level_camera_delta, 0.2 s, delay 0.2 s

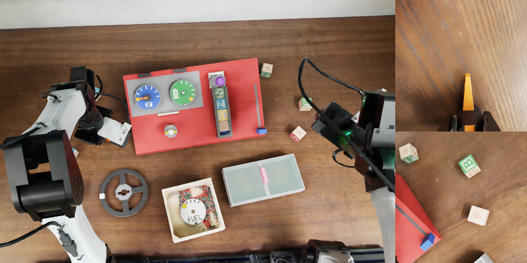R 310 665 269, 4 80 60, 84 30 -46, 88. L -267 877 317, 0 100 -2, -28 -2 -96, 17. Camera 895, 1 93 36, 100 -1 0

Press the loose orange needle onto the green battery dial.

R500500500500500500501 L504469502502500501483
